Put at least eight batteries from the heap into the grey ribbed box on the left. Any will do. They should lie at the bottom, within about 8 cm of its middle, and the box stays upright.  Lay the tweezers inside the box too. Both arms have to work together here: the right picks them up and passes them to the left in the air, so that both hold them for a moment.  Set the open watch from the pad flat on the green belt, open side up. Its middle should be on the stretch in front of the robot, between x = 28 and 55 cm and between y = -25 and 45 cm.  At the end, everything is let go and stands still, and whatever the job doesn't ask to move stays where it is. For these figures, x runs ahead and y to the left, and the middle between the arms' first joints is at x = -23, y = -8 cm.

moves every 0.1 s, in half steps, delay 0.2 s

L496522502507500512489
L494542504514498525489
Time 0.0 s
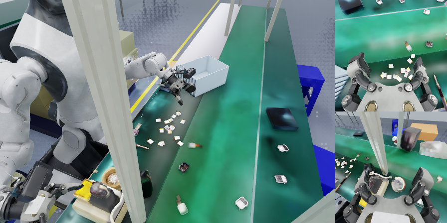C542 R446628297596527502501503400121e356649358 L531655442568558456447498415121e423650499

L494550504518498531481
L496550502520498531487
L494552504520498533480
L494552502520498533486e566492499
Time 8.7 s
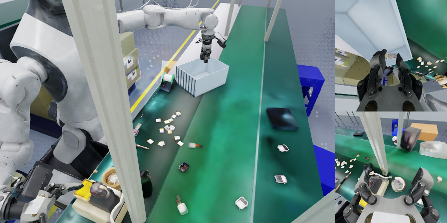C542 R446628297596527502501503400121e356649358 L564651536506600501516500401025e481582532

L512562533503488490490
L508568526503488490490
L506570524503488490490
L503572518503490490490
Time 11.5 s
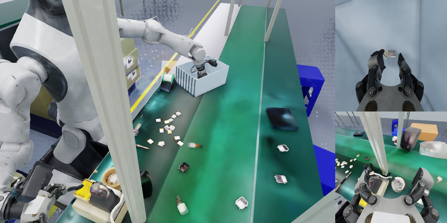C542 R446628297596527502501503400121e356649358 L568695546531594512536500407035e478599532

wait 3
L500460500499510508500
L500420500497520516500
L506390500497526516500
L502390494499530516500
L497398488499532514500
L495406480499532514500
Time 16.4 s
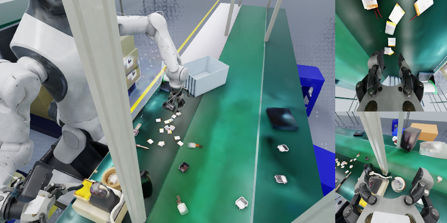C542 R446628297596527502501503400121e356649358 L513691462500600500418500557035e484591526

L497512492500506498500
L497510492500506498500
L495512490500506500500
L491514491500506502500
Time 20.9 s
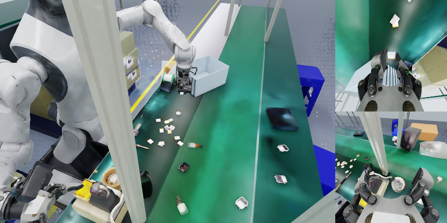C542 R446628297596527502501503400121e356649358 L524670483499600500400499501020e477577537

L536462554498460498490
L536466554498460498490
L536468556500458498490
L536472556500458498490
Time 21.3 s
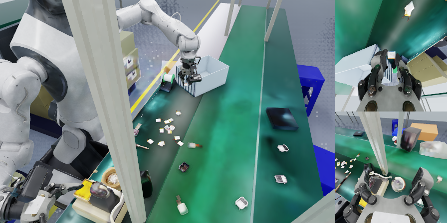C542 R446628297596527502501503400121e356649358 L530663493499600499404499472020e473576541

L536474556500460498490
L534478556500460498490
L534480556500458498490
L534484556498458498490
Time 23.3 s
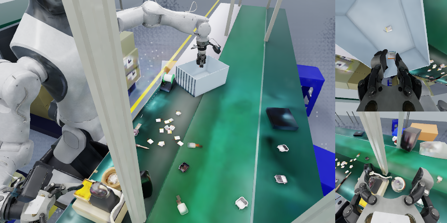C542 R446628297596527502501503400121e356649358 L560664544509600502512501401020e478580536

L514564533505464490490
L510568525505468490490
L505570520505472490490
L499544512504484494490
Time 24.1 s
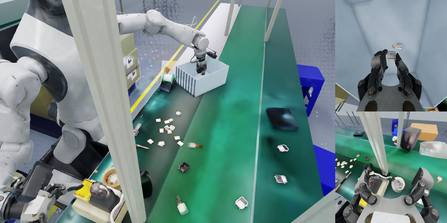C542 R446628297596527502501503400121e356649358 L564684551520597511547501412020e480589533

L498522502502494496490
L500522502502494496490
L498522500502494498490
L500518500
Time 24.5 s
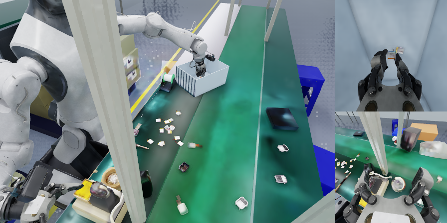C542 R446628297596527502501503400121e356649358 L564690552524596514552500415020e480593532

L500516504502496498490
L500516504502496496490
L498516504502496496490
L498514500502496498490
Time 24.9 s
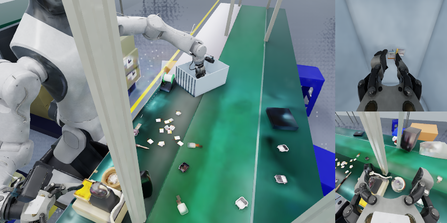C542 R446628297596527502501503400121e356649358 L564694552525596516555499416020e480595531

L498508502502498500514
L500504500502500500512
L500500502500500500510
hold
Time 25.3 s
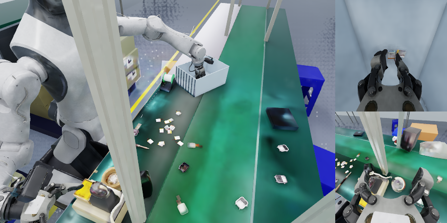C542 R446628297596527502501503400121e356649358 L564695552526595516556499417029e480596531

hold
hold
hold
hold
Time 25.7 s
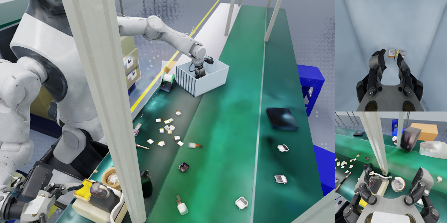C542 R446628297596527502501503400121e356649358 L564695552525595516556499417030e479594533

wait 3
L487466485498508506500
L476430470497518510500
L473402456495524512500
L468396448493528513500
L466398440493532513500
L462402441493532513500
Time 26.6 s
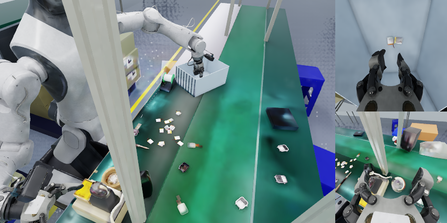C542 R446628297596527502501503400121e356649358 L557680544518598510542502409030e474585539

L459414433493534513500
L459420433495536510500
L462438439497534508500
L466450442496532506500
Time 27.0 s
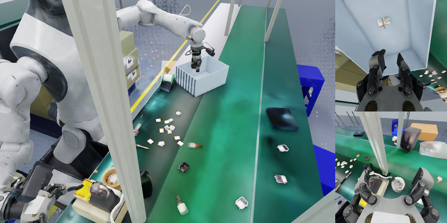C542 R446628297596527502501503400121e356649358 L548663533509600504518502402030e469579545

L464464444496530506500
L464468444498530506500
L462478445498532504500
L462484441498534502500
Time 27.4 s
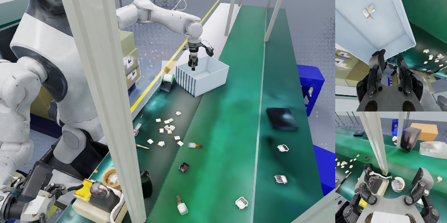C542 R446628297596527502501503400121e356649358 L540656522503600501497501400030e465577547

L458494443498532502500
L460500441498532502500
L460508445500532502500
L460514447500532502500
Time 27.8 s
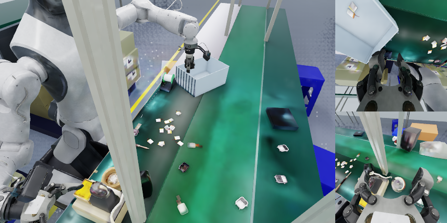C542 R446628297596527502501503400121e356649358 L533654512502600499476500403030e464577548

L458522449500532500500
L458526447502530500500
L456528447502530502500
L456528447500532502500
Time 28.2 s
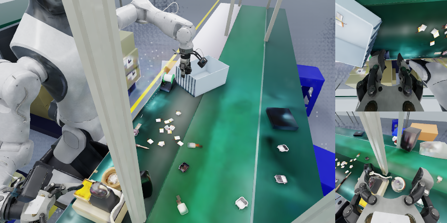C542 R446628297596527502501503400121e356649358 L525658500502600499454500411030e464577548

L456530449500530502500
L456532449500530502500
L458534449500530502500
L458534449502528502500
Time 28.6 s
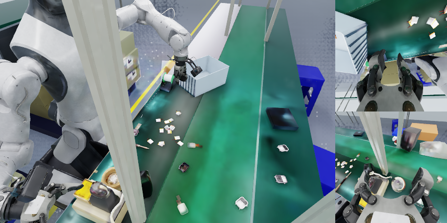C542 R446628297596527502501503400121e356649358 L518663491501600499438500422030e466578547

L456536449502528500500e521518483
L456536449500528500500e521520483
L458538449500528502505
L460536451500528502505
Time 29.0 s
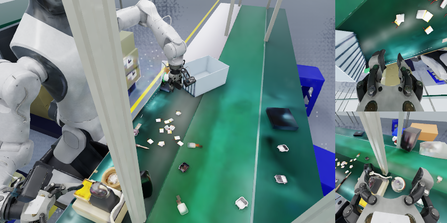C542 R446628297596527502501503400121e356649358 L509671480501600500422500437030e471580543

L459538453500528502505
L459540453500528502500
L459540453500526502500
L459542453500526502500
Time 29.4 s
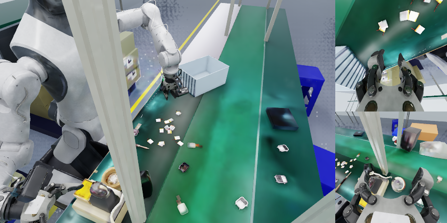C542 R446628297596527502501503400121e356649358 L503678470500600499412500453036e477583537

L459542455502526500500
L459542455502526500500
L474526474500516502500
L479524479500512502506
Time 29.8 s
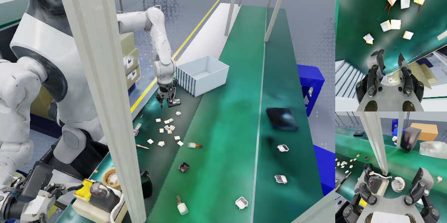C542 R446628297596527502501503400121e356649358 L495686460500600500405500470036e482587530

L482526477500512500506
L476526474500514500500
L487518485502508500500e505520486
L489514489502506500500e503520488
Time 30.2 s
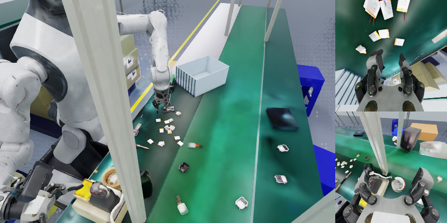C542 R446628297596527502501503400121e356649358 L492690456500600500402499478041e485589526

L491512487500506500500
L491512487500508500500
L493510488500506500500
L491510491500506500500
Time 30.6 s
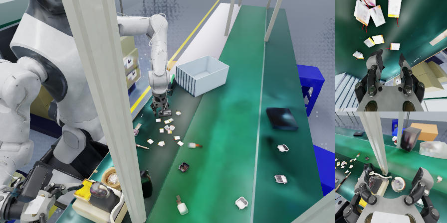C542 R446628297596527502501503400121e356649358 L490693453500600500401500484041e486593522

L491510493
L491512493500506500500
L496510494
L498504498
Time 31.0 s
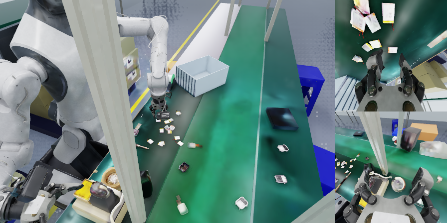C542 R446628297596527502501503400121e356649358 L488695451500600500401500487041e487594520

hold
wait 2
L498512502500504500500
L498522502500510500500
L496524502502506500500
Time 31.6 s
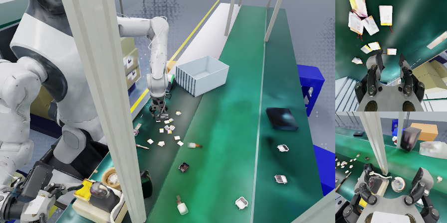C542 R446628297596527502501503400121e356649358 L488696450500600500401500489041e487595519

L498520500
L500512500500500500460
L500504502500500500460
L500500502500500500471
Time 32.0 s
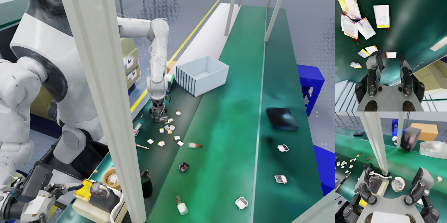C542 R446628297596527502501503400121e356649358 L487700450500600500400500492035e488596518

L500500502500500500476
L500500502500500500476
L500500500500500500476
L505482508
L509464513
L515456511
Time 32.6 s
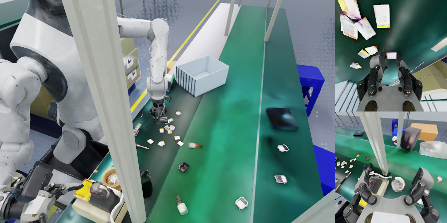C542 R446628297596527502501503400121e356649358 L487699451499600501400500492025e487595519

L514458505
L510474501
L506488498
L502496496
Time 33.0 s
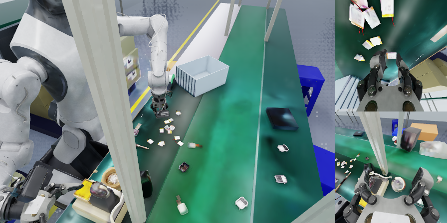C542 R446628297596527502501503400121e356649358 L489693454500600501400500492025e486592522

L502496496
L502496496
L502496498
hold
hold
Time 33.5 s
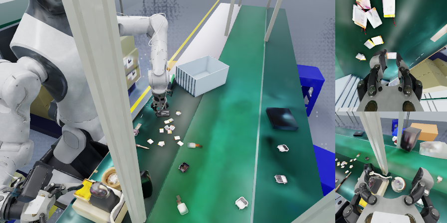C542 R446628297596527502501503400121e356649358 L490692453500600500400500492025e486591523

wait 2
L520474523500488500490
L539446543500476500490
L558430560500466498490
L563428564498464498490
L560436562498468498490
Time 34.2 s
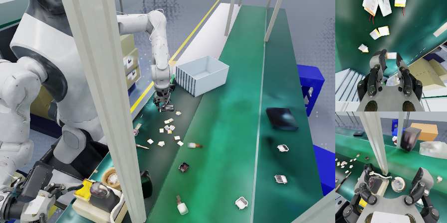C542 R446628297596527502501503400121e356649358 L495684461499600501402499478025e482587530

L554444556498470498490
L550456551500472498490
L547462547500474498490
L545466545500476498490
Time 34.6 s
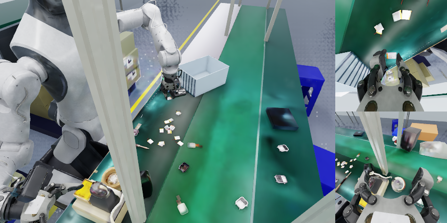C542 R446628297596527502501503400121e356649358 L506672473499600500409499458025e475582539

L546466549500476498490
L546468549500474498490
L548470549500474498490
L548472551500474498490
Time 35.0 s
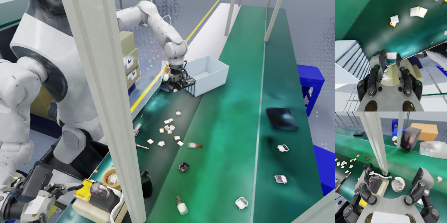C542 R446628297596527502501503400121e356649358 L514666482500600499418499443025e471580543

L548474553500472498490
L548478553500472498490
L548480553500472498490
L548480553500472498490
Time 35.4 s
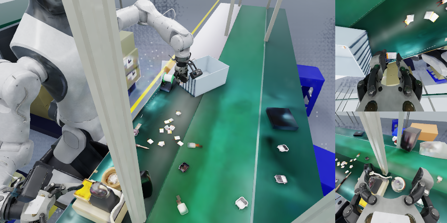C542 R446628297596527502501503400121e356649358 L521661490501600499428500431025e468579546

L548482553500472500490
L548486555500472500490
L550488555500472498490
L550490553500472498490
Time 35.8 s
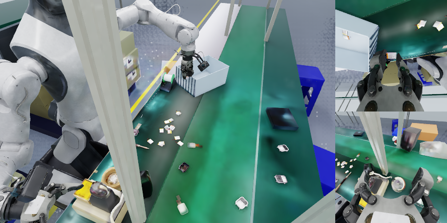C542 R446628297596527502501503400121e356649358 L532657502501600499444500417025e468578546

L548492553500472498490
L548494553500472498490
L548496555500472500490
L548500553500474500490
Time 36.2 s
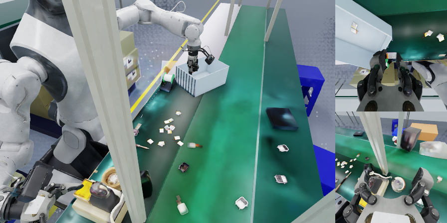C542 R446628297596527502501503400121e356649358 L540656511502600499458500409025e469578545

L546502553500474498490
L544508553500472498490
L546510555500470498490
L546514555502472496490
